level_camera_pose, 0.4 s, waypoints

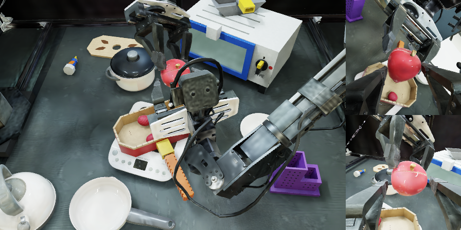R -1 373 392, -29 -4 96, 96 -7 28, 63. L -10 363 414, 26 50 -83, -62 -57 -54, 50. Camera 559, -2 77 63, 100 2 0
R500593348471496596596493528063 L497591353526550417438443446050

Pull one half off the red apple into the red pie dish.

R501595342472474593596494527063 L497591353526550417438443446040
